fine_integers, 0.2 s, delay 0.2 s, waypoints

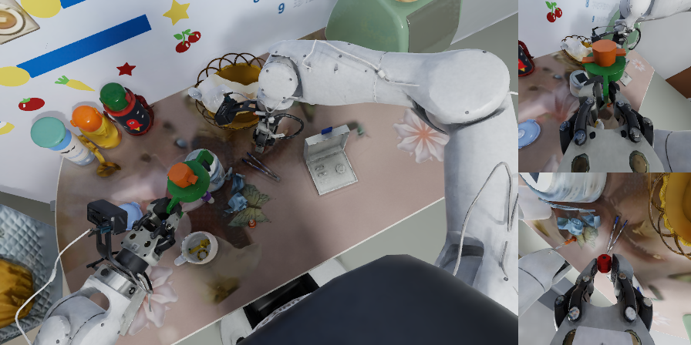R 445 -174 134, -17 34 -93, 59 -72 -37, 25. L 382 73 295, 45 -85 -27, -76 -52 38, 9. Camera 213 -20 914, 22 -14 -97, -54 -84 0
44464,-17434,13400,-26022,-9054,700,2472,38202,7332,29506,18953,-6694,11152,852

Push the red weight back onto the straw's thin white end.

45787,-13529,16400,-25197,-5239,1096,0,36531,7693,29106,18124,-5899,13994,0
